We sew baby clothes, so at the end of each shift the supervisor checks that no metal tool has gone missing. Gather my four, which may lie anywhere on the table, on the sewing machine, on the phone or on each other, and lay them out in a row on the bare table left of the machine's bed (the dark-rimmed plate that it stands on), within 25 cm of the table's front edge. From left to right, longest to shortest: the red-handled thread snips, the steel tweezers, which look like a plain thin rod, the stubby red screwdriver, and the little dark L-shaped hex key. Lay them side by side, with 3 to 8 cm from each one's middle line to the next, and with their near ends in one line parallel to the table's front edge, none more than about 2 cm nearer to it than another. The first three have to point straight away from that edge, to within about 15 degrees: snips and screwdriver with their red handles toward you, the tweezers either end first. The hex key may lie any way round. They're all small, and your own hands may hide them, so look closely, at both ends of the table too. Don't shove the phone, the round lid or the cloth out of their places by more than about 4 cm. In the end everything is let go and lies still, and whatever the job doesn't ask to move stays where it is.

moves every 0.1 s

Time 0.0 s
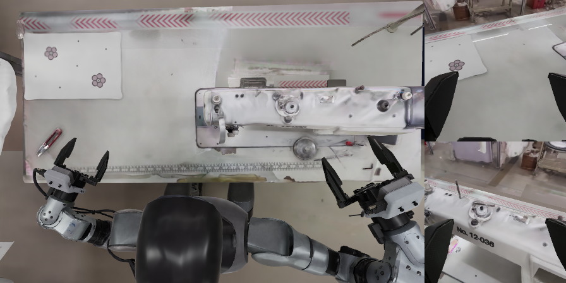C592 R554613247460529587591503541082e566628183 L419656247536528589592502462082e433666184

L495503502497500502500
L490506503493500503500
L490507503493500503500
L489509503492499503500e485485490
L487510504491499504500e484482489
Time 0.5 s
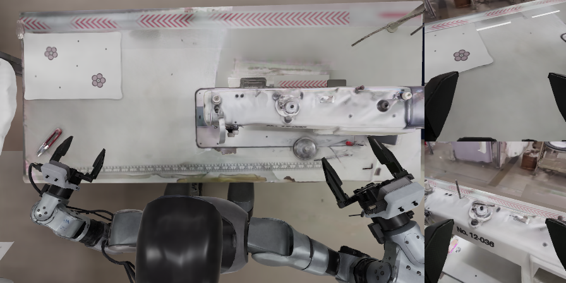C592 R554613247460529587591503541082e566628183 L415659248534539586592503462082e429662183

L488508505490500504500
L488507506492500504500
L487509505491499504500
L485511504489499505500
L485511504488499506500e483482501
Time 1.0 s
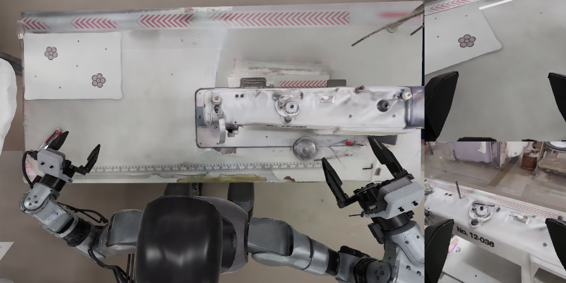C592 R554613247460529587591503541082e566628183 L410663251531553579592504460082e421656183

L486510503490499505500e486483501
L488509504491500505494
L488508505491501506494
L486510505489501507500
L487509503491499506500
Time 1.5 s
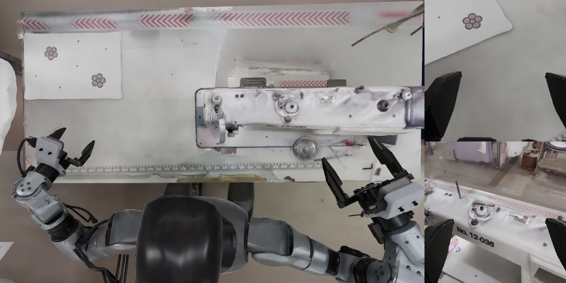C592 R554613247460529587591503541082e566628183 L405667253528567569590506458076e415649186

L487509503491499506500
L486509503490500507500
L485510504488501509500
L488507503491500507500
L488507503491501507492
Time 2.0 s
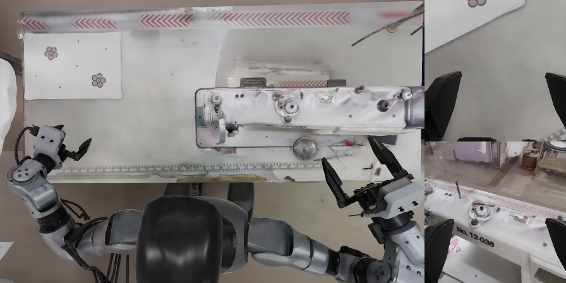C592 R554613247460529587591503541082e566628183 L401672255521579557589509455075e411644190

L486507504491501507492
L484508505489502509500
L488505504493501506500
L488505504493502507500
L486506504492503508500
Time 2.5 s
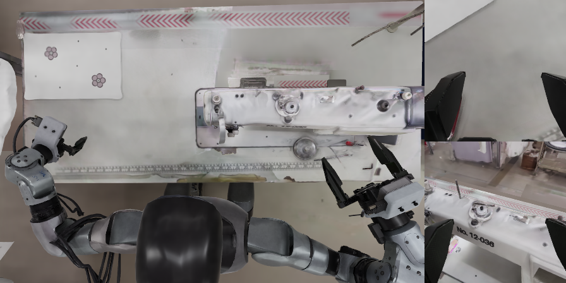C592 R554613247460529587591503541082e566628183 L397675256516588546587510451069e408640195

L485505505490503509500
L484506504490503509493
L483505505489504509493
L486503503492503506500
L487503502493503505500
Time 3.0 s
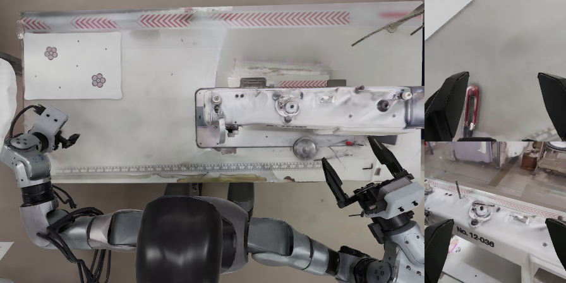C592 R554613247460529587591503541082e566628183 L391679258507595529581512443062e406633204

L487503503493504504500
L485501505494505503493
L485502502494505501493
L485504499496505499500
L484504498497505499500
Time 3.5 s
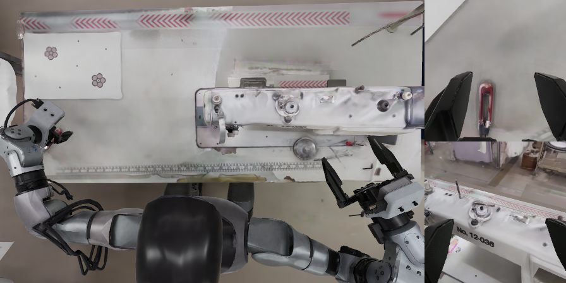C592 R554613247460529587591503541082e566628183 L386680260507597521576509436056e406631210

L483504494497503501500
L483505491497502503500
L484504490497501504500
L485502493498501504500
L487500495499500503500
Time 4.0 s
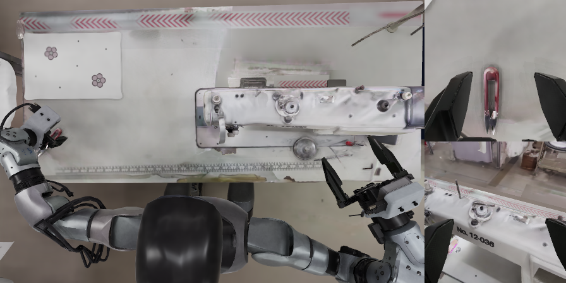C592 R554613247460529587591503541082e566628183 L380684256505599516574507433056e406633212

L488499495499500503500
L488498494498499504500
L489498495498499504500
L489498495499499504500
L490497496499500504500e500493501
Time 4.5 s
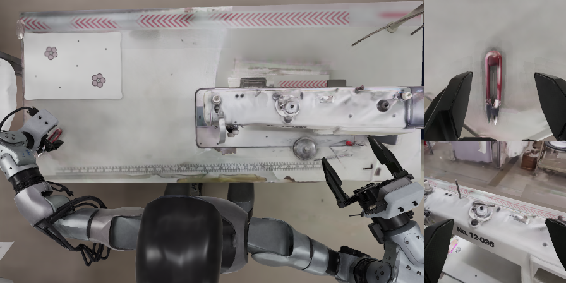C592 R554613247460529587591503541082e566628183 L376685252501599511574507433056e407633212

L491497496499500503500e500492501
L492497497
L493497498501499502500
L492496498501499503500
L493496499500499503500
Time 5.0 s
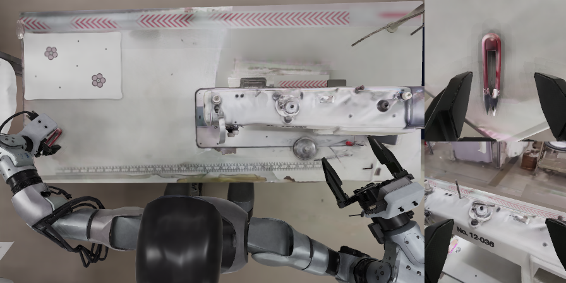C592 R554613247460529587591503541082e566628183 L374686249498600508574507433056e406632212

L494494502
L494494500
L493495498500499502500
L493495498500499503500
L493495499500499503500
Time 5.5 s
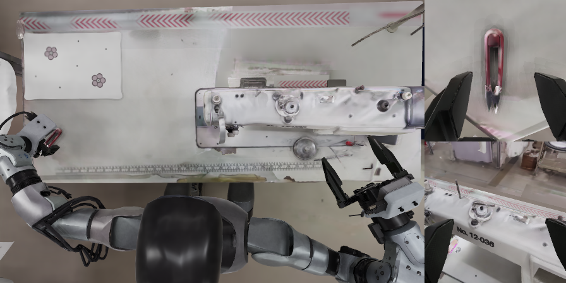C592 R554613247460529587591503541082e566628183 L373686249497600508574507433056e406632212

L493496498499499503500
L493495499500499503500
L492495498500499503500
L493496497
L493495499500499503500
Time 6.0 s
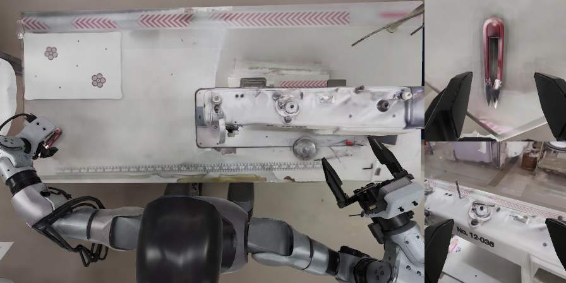C592 R554613247460529587591503541082e566628183 L371687247495600505574507433056e406632212

L495495500
L495494502
L496494502
L496494502
L496495501
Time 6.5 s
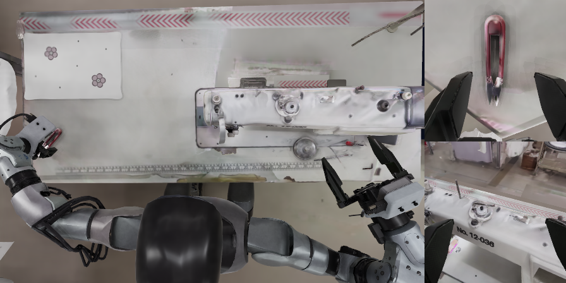C592 R554613247460529587591503541082e566628183 L370686247494600505574508433056e406631212

L497496501
L498497501
L499498501
hold
hold
hold
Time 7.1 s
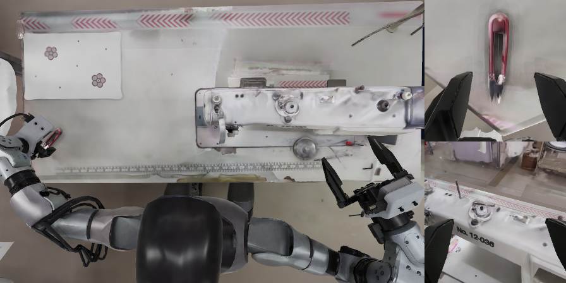C592 R554613247460529587591503541082e566628183 L370685247493600505574509433056e406631212

L499501501500500500484
L499503501500500500484
L499505500500500500492
L500508498
L500506500
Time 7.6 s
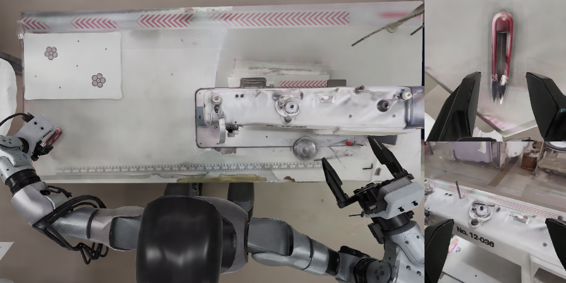C592 R554613247460529587591503541082e566628183 L369686248492600506574510434041e407632213

L500506501
L500506501
L500507500499501499500
L499507499
L500507499
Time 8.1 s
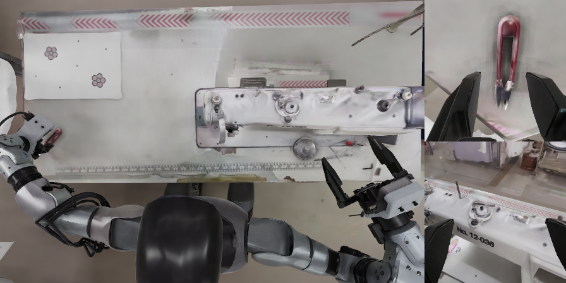C592 R554613247460529587591503541082e566628183 L368688249492599507574511434041e407634215

L500507498
L501507499
L500507500
L500507500
L501506500499502499500
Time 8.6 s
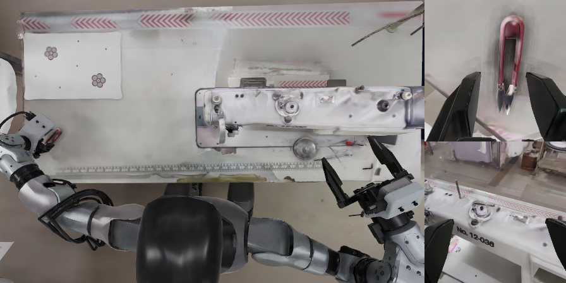C592 R554613247460529587591503541082e566628183 L368690249492599507574511434041e408636217

L501507499
L502507499
L502507499
L502507499
L502508500
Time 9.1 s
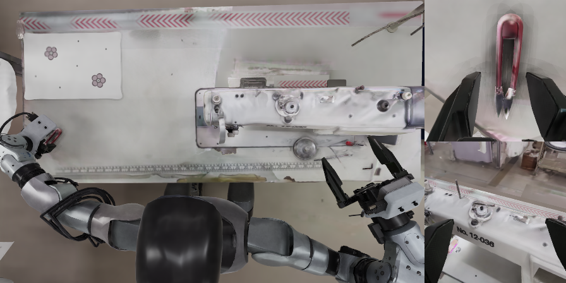C592 R554613247460529587591503541082e566628183 L368692249493600506573510433041e408637218

L502507500
L500500500500500500500
L500500500
hold
hold
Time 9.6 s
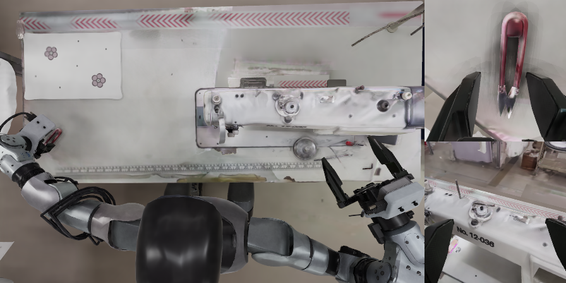C592 R554613247460529587591503541082e566628183 L367691249492599507574511433041e408637218

L502502500
L502502500
L502502500
hold
hold
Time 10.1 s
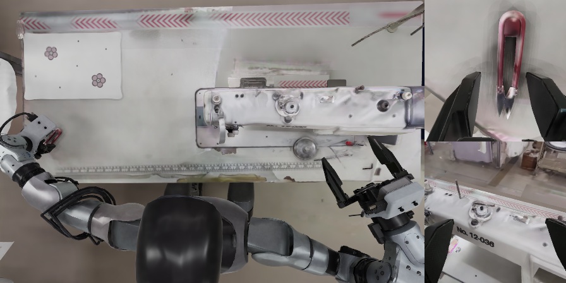C592 R554613247460529587591503541082e566628183 L367692248492600506573510433041e408637219

hold
hold
L500500500499501500460
L500500500499501499460
L500495500499501500475
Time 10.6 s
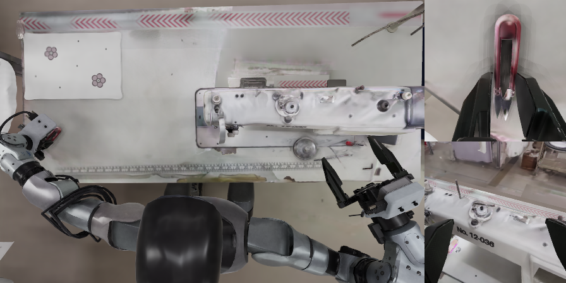C592 R554613247460529587591503541082e566628183 L368692250493600507573510432019e409637220

L499491497499500500482
L501481500500501500482
L503473504502500499482
L513467512501506502490
L524465522501513504490
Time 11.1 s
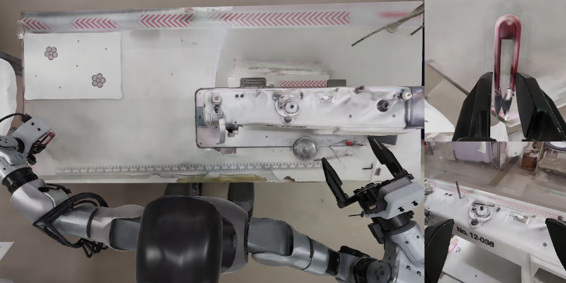C592 R554613247460529587591503541082e566628183 L367684247491600502572508431019e407632215

L530461531502517505490
L531460535504518504490
L519473525504511502490
L510487515503505500490
L503495508503501499490
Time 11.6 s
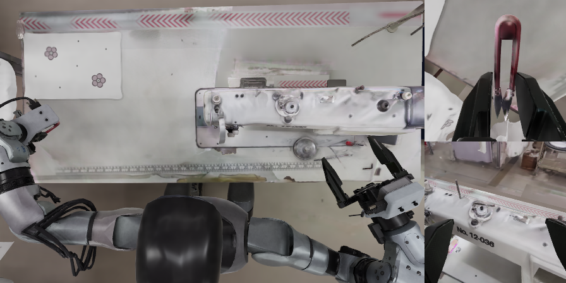C592 R554613247460529587591503541082e566628183 L377671256486599506555512417019e407621213

L498498501
L498498501
L498497502
L498497501
L499498502
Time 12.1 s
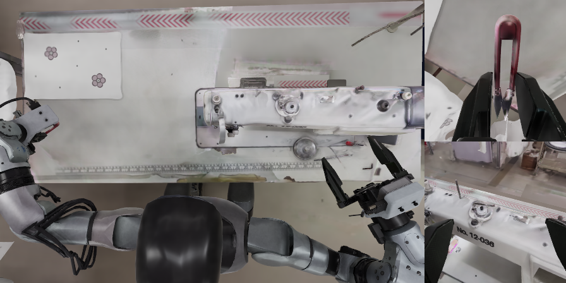C592 R554613247460529587591503541082e566628183 L377671256486599505555512418019e407621213

L500498501
L500499501
hold
L501499503
hold
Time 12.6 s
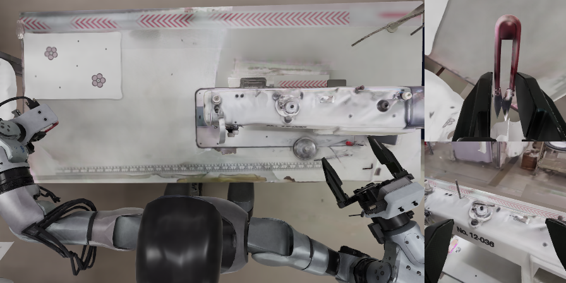C592 R554613247460529587591503541082e566628183 L377671257486599507555513418019e407621213

L500501498
L499502496
hold
L501498504
L501499502
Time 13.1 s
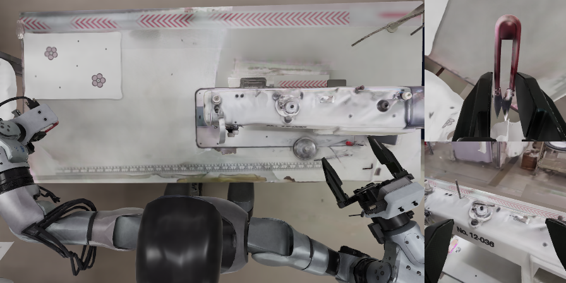C592 R554613247460529587591503541082e566628183 L377671256486599507555513418019e407621213

L499501498
L499502497
L500498502
hold
L499501498
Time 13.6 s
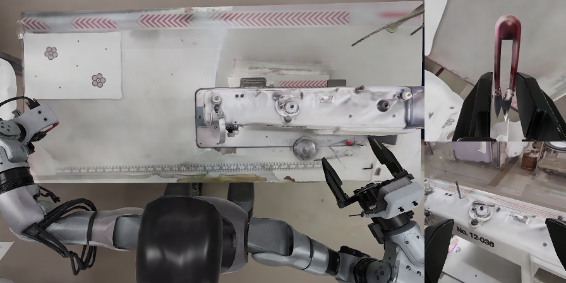C592 R554613247460529587591503541082e566628183 L377671256486599506555513417019e407621213

hold
hold
hold
hold
L503501503500503500490e500500500
L511505507498511500490e500502501
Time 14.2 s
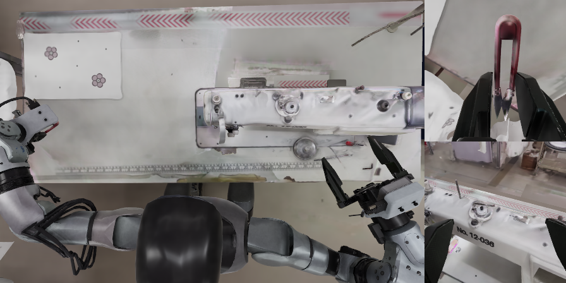C592 R554613247460529587591503541082e566628183 L377671257486599506553513416019e407621213

L524511511496523500490e500504501
L538519514493536501490e499506502
L552523516492547500490e499507504
L566524516492557499490e500508506
L576527506491564499490e500508507
